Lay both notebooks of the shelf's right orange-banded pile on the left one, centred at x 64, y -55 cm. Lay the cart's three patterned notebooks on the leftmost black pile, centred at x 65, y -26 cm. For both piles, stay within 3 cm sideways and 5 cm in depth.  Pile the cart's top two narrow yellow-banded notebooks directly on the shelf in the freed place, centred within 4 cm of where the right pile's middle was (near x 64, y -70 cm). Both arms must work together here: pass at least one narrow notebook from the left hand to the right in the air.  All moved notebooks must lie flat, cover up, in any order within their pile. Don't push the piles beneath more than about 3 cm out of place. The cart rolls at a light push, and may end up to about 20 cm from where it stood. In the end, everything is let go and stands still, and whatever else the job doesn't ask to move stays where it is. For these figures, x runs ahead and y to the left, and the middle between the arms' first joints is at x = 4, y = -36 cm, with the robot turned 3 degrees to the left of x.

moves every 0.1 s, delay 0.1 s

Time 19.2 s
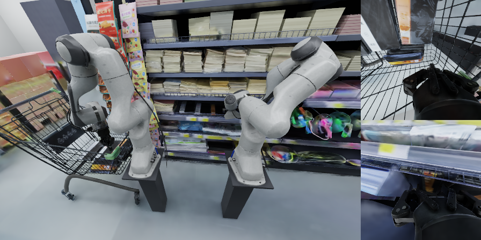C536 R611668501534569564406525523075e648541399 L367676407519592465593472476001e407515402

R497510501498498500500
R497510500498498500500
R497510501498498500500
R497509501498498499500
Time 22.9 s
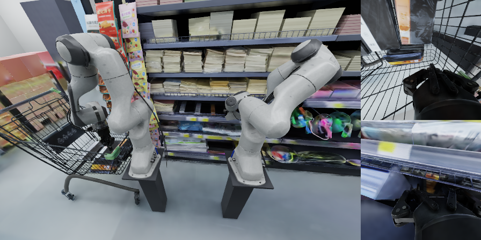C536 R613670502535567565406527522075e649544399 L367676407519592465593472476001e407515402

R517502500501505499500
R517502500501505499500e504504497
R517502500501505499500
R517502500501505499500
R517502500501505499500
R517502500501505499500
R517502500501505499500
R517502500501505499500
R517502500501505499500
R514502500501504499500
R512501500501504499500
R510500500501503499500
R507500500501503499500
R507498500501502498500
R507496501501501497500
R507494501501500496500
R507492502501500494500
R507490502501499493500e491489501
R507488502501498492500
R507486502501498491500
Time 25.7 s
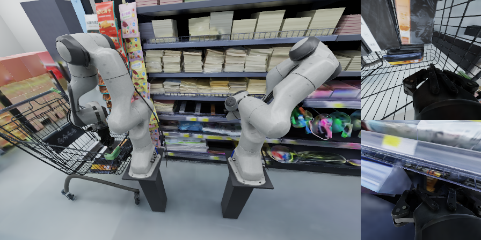C536 R614668503537565566408534518075e647541400 L367676407519592465593472476001e407515402

R503487502502500495500
R502489501502500496500
R502490500501500497500
R502493499
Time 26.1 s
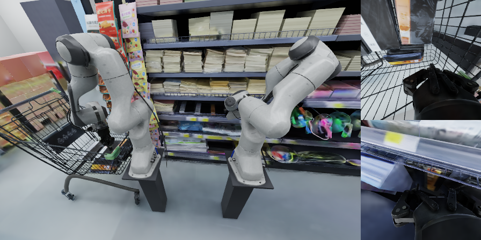C536 R615666503539563568409536518075e646539399 L367676407519592465593472476001e407515402

R502495498
R501497498
R501499497
R501501497
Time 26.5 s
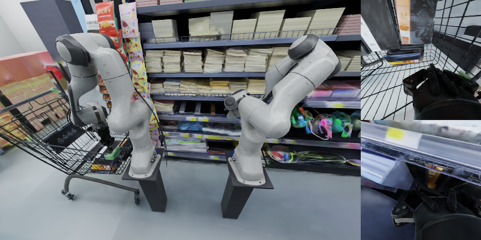C536 R615664504539562568409537518075e645538399 L367676407519592465593472476001e407515402

R501501497
R501502497
R501502497
R501501497
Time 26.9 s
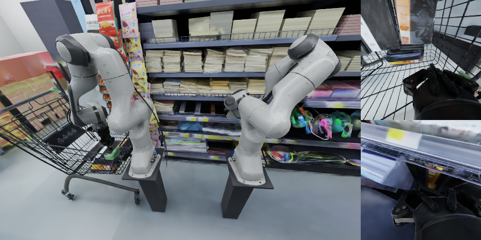C536 R615664504540562568409537519075e645538399 L367676407519592465593472476001e407515402

R501501497
R500501498
hold
hold
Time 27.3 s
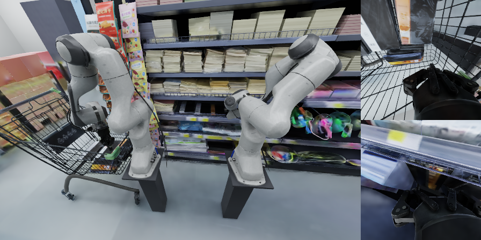C536 R615665503540563567409537519075e645538399 L367676407519592465593472476001e407515402

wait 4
R497502499501501503500
R493503498501503506500
R492505497500503507500
R491507498500504508500
R492509499500503508500
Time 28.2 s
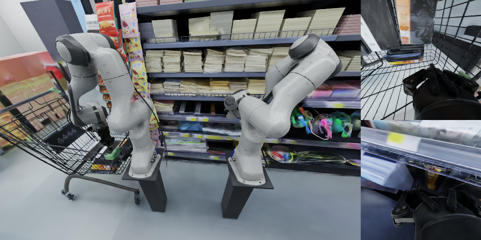C536 R614665502539564566409535520075e646539399 L367676407519592465593472476001e407515402

R493510500500503507500
R494510500500503506500
R496511501500502506500
R497511502500502505500
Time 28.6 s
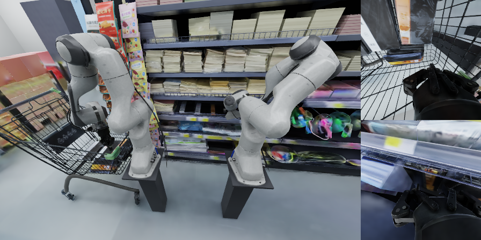C536 R613666501538565566408533521075e646540399 L367676407519592465593472476001e407515402

R498512502500502505500
R500511502500502505500
R501510503500502504500
R503508504501502504500
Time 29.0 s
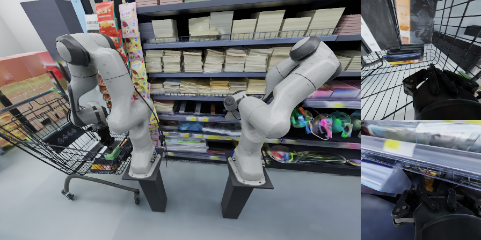C536 R613667501538566565408532521075e647541399 L367676407519592465593472476001e407515402

R505507504501502504500
R506507505501502504500
R507507504501502504500
R507506505501502504500
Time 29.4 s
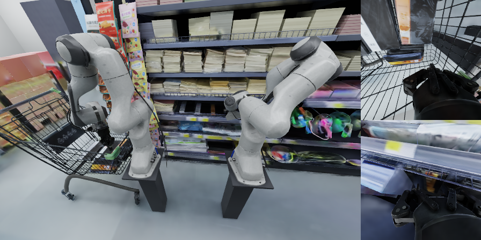C536 R615668501539566564408532522075e647541398 L367676407519592465593472476001e407515402

R507506505502502504500e501503502
R507506505502502504500
R509506505502502504500
R508506505502501503500
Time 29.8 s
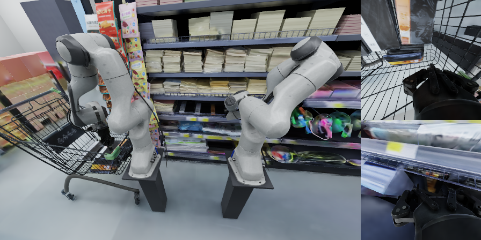C536 R616668500539566564408532524075e648541398 L367676407519592465593472476001e407515402

R508506505501501503500
R507506504501500503500
R507506504501500503500
R506506504501500503500
R506506504501500503500
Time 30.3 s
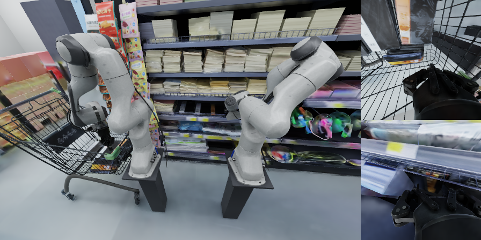C536 R616668501539566564408531524075e648541398 L367676407519592465593472476001e407515402

R506505504
R505504503
R500500500500500500500
hold
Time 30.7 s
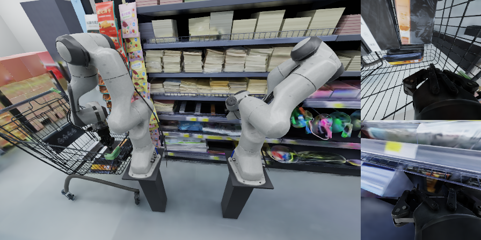C536 R617668501538566565407529524075e648541398 L367676407519592465593472476001e407515402

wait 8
R497500500500498501500
R493501501499496502500
R491501501499495504500
R488501501498494505500
R487503501497493504500
